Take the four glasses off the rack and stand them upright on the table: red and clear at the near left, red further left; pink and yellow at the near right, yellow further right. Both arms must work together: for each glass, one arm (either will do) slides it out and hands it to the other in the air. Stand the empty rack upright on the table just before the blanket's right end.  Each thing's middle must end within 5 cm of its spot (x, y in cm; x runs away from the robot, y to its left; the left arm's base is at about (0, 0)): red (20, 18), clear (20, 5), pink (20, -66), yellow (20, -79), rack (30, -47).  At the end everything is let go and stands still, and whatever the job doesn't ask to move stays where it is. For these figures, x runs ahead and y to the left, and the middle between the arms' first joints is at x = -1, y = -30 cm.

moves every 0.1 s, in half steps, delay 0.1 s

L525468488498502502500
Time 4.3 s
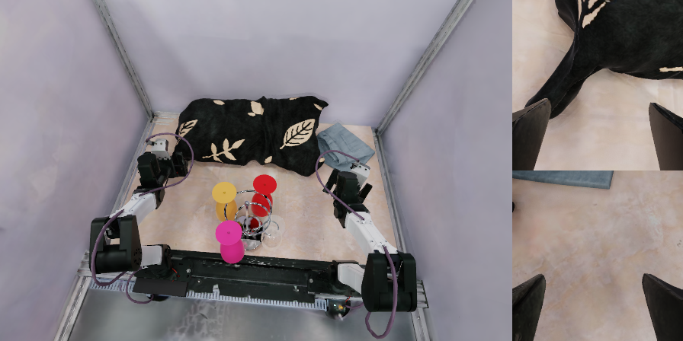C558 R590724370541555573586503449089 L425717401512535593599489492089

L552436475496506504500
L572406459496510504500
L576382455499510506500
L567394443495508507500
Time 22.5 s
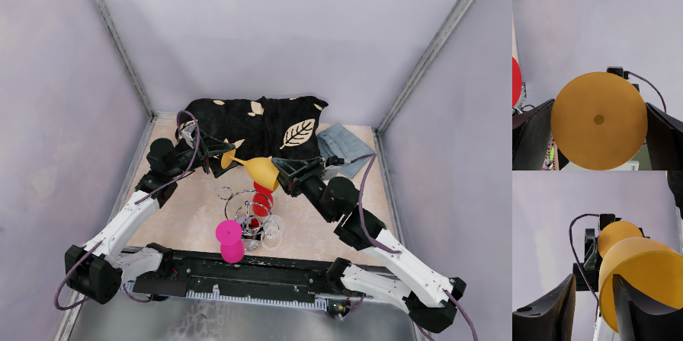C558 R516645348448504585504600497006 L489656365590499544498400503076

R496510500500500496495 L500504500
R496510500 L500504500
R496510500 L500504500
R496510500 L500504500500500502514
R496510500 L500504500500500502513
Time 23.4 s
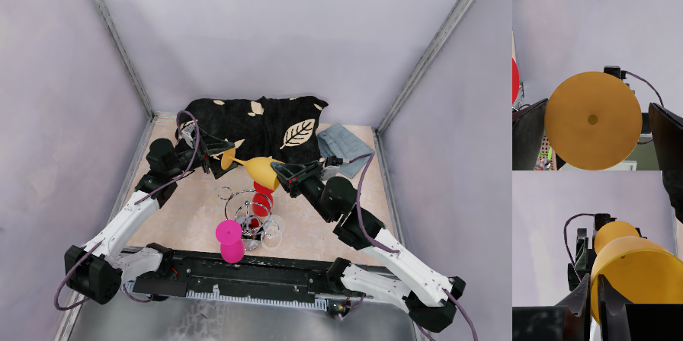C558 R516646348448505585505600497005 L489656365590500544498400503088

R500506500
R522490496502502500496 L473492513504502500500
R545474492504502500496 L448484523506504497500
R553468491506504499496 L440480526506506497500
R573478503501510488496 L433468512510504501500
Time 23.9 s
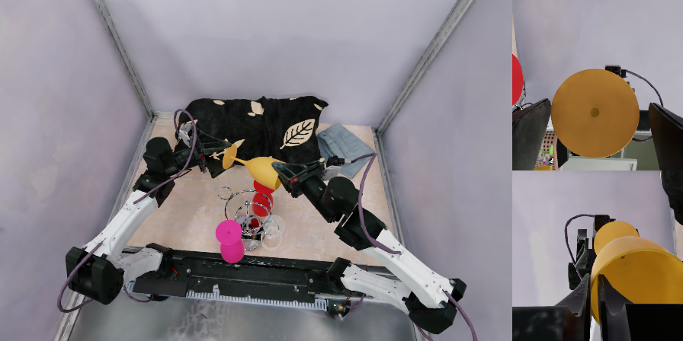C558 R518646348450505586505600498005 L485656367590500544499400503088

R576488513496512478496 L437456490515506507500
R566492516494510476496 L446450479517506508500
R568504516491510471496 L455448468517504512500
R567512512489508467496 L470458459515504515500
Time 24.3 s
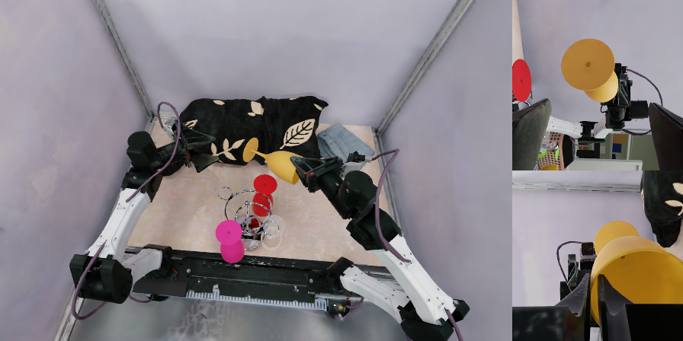C558 R532645352460510591515599495005 L474651368590500544501400496088

R557512509489506471496 L479472466509502513500
R563514510487508469496 L481478468509498513500
R565518504485506467496 L485482467507496515500
R558510501487504471496 L487484473505496514500
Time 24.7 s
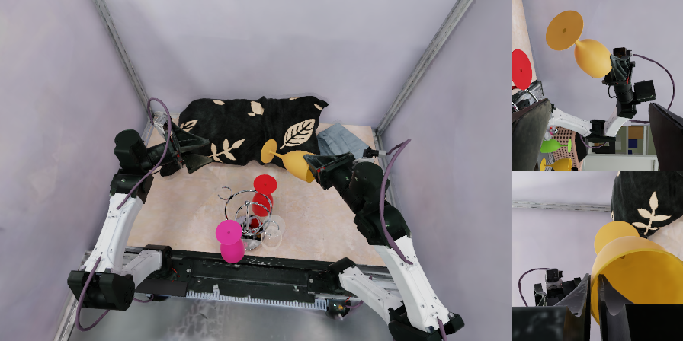C558 R541648356469521593528595488005 L471648363590502543507401491088

R564516500485506471496 L495484468507494515500
R562526494483502469496 L501488464510494517500
R551522491485500473496 L501494472507494515500
R557528489481500472496 L507496467508494519500
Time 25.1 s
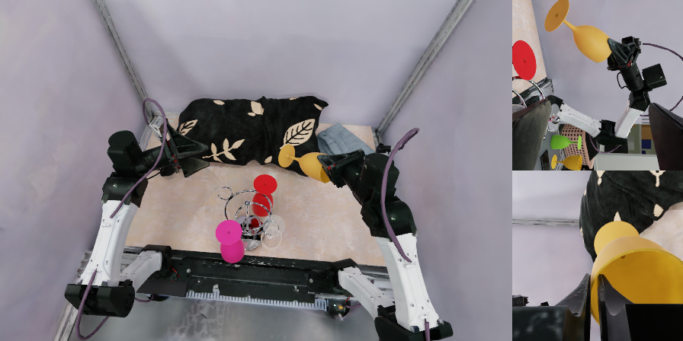C558 R552653359480533592541588477005 L471646357590506544513402486088

R555532485479498470496 L509500467508494521500
R549526483482498476496 L509502473508494521500
R555532483479500474496 L508508473508494523500
R554536477477498474496 L507512471509492527500
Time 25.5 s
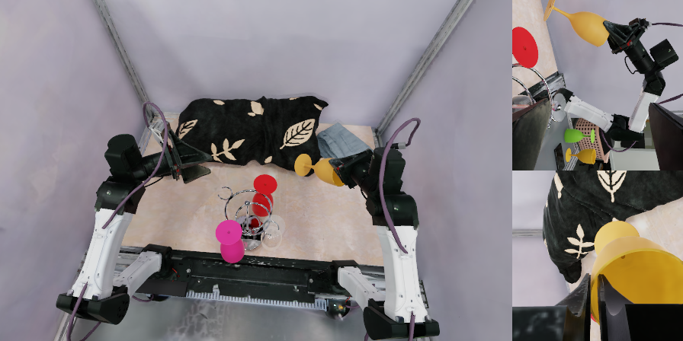C558 R563661359490548587553577464005 L474645349590511542522405480088

R550528479482498476496 L508510473508492525500
R556532479480496476496 L505512471509494527500
R556536477477496474496 L502514474511492527500
R554530477478496478496 L500514480508492525500
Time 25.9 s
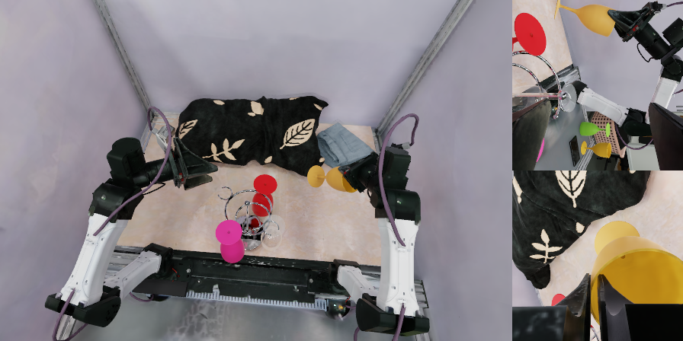C558 R573669358498560580561564454005 L477647342589520541532409475088

R556532477478496476496 L500516480508494525500
R560532474476496476496 L498516482509492527500
R562530474478496476496 L498516484509494527500
R564534472476496476496 L497516484509494527500
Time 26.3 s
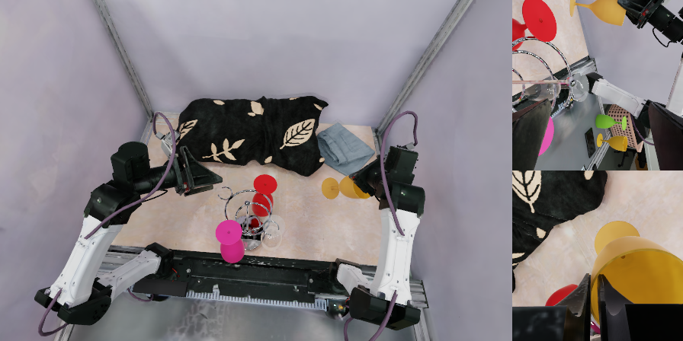C558 R583676355506570571567550445005 L479650336588528538541414471088

R565536470474496476496 L495518490509492527500
R569540469472498477496 L495520492509494527500
R571546467470498477496 L495518494509494527500
R573550465470498477496 L494518497509494527500
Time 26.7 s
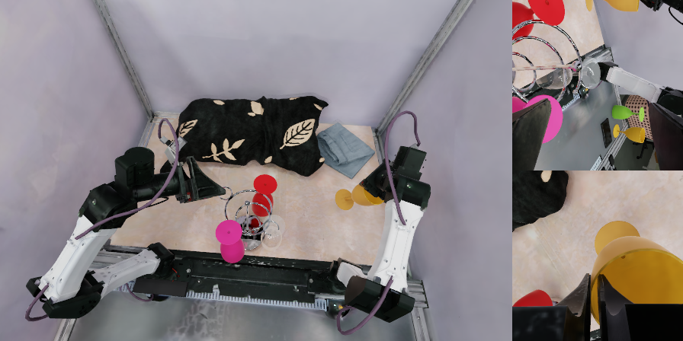C558 R593683353513577562572535441005 L479653331585537537549420466088

R575552463470498477496 L493516495509494527500
R555544467474498482496 L492512501508492521500
R555548469474498484496 L490510501508492521500
R560550472474498482496 L488512501510492521500
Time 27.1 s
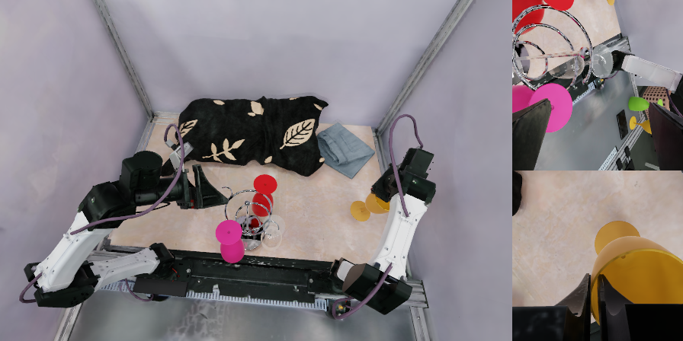C558 R603690349521583552576520438005 L480656328582545536556426463088

R573558469474500480496 L489510495510496523500
R560544478480500484496 L492508501510494519500
R556548481482500484496 L490508503508494519500
R554552481484498483496 L490510503508494521500
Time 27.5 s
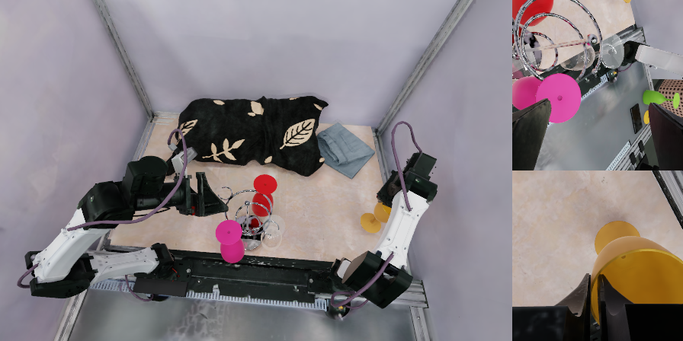C558 R610697346525587543577509437005 L479657324579550534561432459088

R560568478482500484496 L491512495510496523500
R548552481485502487496 L492508501510494517500
R533546491493502491496 L490514497510494521500
R520542498501502492496 L487516495510492523500
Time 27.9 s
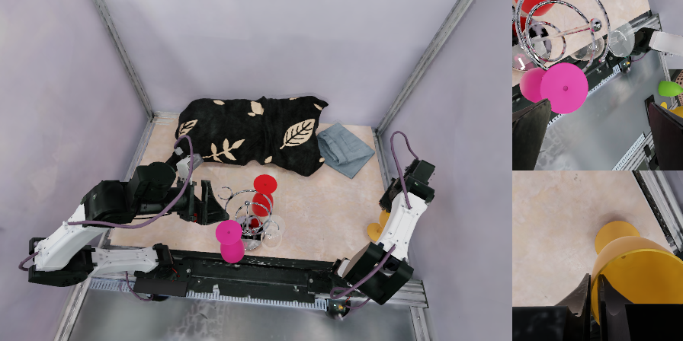C558 R616707343529589536578499438005 L479660321576556533565439454088

R512546497503502494496 L489520487513496529500
R510544495505504493496 L491524485513496533500
R510528499507504493496 L487530491515494535500
R510528497506504495496 L485530491517492535500
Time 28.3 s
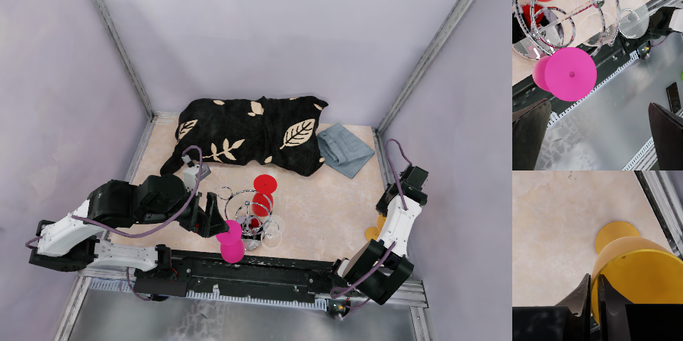C558 R616715342530588537579498439005 L479664314569566530569453445088

R508532497 L483534492519492534500
R508538495498504502496 L481532494521492532500
R508538495496504504530 L482542496523492534500
R506538495494504505530 L482552498525494536500
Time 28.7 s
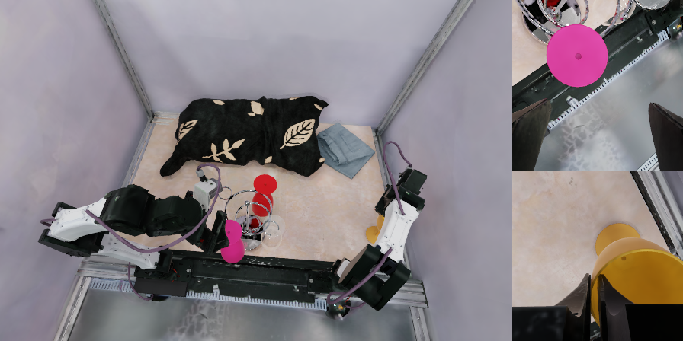C558 R617715343532586539579498439007 L479671309560574530571467438088

R503534492492504505525 L490560499525494534500
R504510496 L496570502527494532500
R504468498 L497552512522492524500
R502442496500504502500 L496528518517490512500
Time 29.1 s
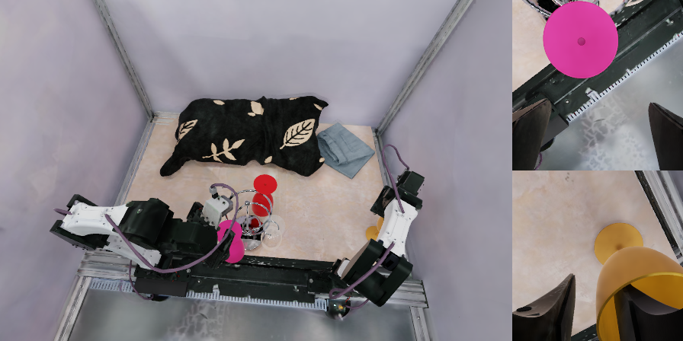C558 R617720342530588536579498439034 L478681304547581535572487432088

R502422496 L494504525512488503500
R502424496498504502500 L492498525512488499500
R495442490496504504500 L490498523512488501500
R489458485493504509500 L492498523512490501500
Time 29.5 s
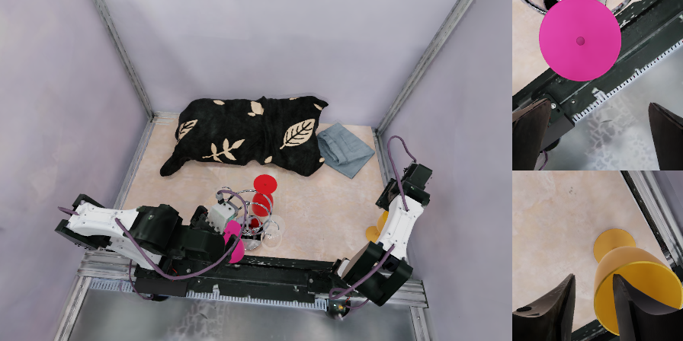C558 R619709344532586539579498439034 L479682304546581536573489432088

R491462487495504509500 L490500523512490503500
R493460489497506506500 L490500523510490503500
R493466491498504504500 L490502523510490503500
R491472491498504504500 L490500523510492503500
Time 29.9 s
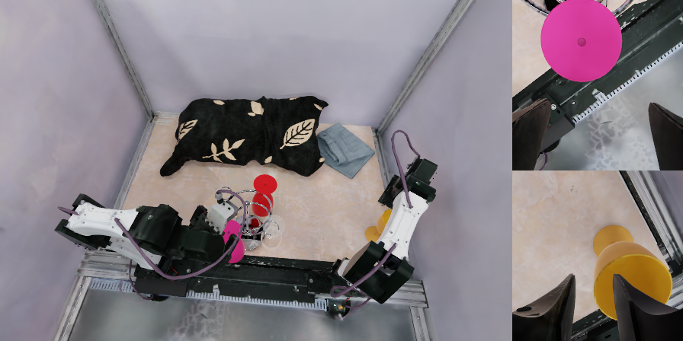C558 R619705344532587538579498439034 L479682305546581537573489432088

R493472491498504504500 L490502523513492505500
R493472493500506504500 L488500523513492505500
R493470495500506504500 L488502523513492505500
R493474495500504504500 L488500523513492505500
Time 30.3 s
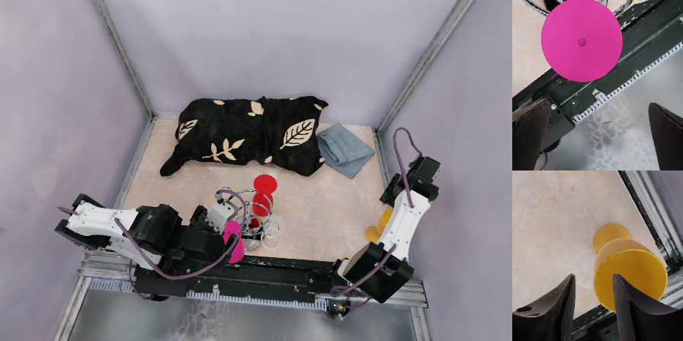C558 R618702344532587538579498439034 L479682305546581537573489432088

R493480495499504506500 L490500523510492503500
R493486493499504506500 L490500523510492503500
R493490493499506506500 L490500523510492503500
R493490493500506504500 L490500521510492503500
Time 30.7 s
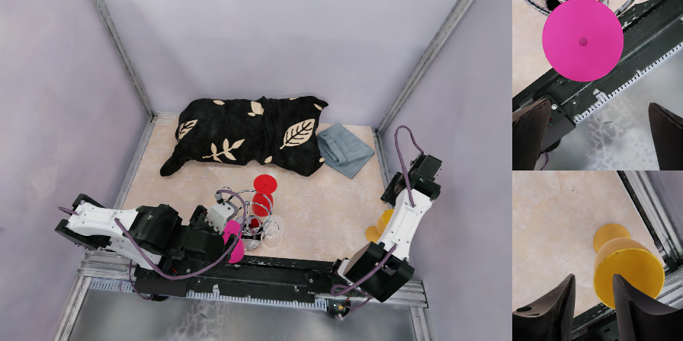C558 R619701344532587538579498439034 L479682305546581537573490432088

R493488493500506504500 L490500521510492503500
R493488495500506504500 L492500519510494503500
R493488495500506504500 L492500517508494503500
R493488495500504504500 L494502517508494503500
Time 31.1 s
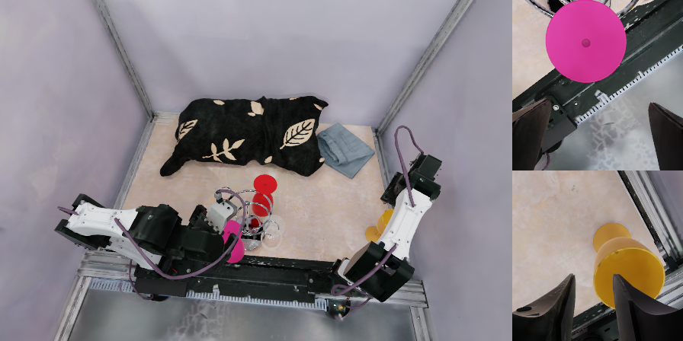C558 R618701344532587538579498439034 L478682305545580538573491433088

R493488495500504504500 L494502517508494503500
R493488495500504504500 L493502515508494503500
R493488495500504504500 L493502515508494503500
R493488495500506504500 L493502515508494503500
R495490494500506504500 L494502517508494503500
R496494496 L494502517508494503500
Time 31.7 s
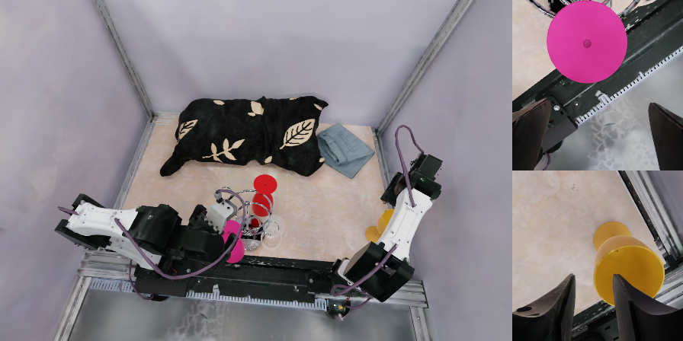C558 R618700344531587537579498438034 L478682306545580539574491433088

R496496496 L493502513506494503500
R498496496 L495502511504494502500
R498496498 L495502511504494502500
R498496498 L497502510504494502500
